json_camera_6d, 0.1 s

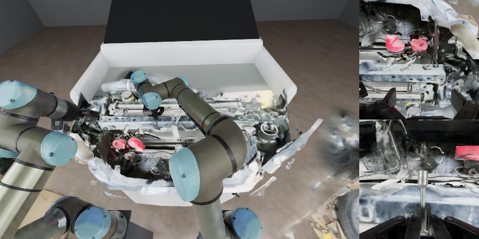R -142 -11 927, 13 59 80, -99 7 11, 9. L -413 -6 685, 4 19 98, -100 2 4, 88. Camera 1217, -3 -65 -76
{"right": {"position": [-0.142, -0.011, 0.927], "rotation": [-0.007, 0.804, -0.595, -0.991, 0.072, 0.110], "gripper": 0.009}, "left": {"position": [-0.413, -0.006, 0.685], "rotation": [0.012, 0.982, -0.187, -0.999, 0.019, 0.036], "gripper": 0.088}}

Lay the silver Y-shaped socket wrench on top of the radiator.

{"right": {"position": [-0.142, -0.011, 0.927], "rotation": [-0.006, 0.802, -0.597, -0.991, 0.074, 0.110], "gripper": 0.028}, "left": {"position": [-0.413, -0.006, 0.685], "rotation": [0.012, 0.982, -0.187, -0.999, 0.019, 0.036], "gripper": 0.088}}
